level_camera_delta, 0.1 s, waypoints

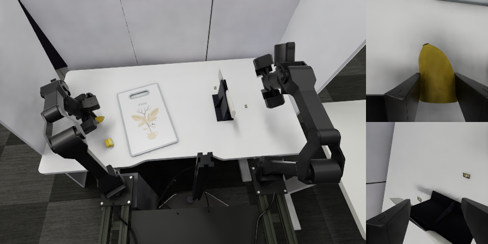R 296 612 508, -2 81 58, 32 56 -76, 50. L -414 770 440, 24 96 11, 44 0 -90, 31. Camera 840, -2 88 48, 100 2 0

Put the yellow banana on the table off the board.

R501500500499500499499 L476520495499501500499
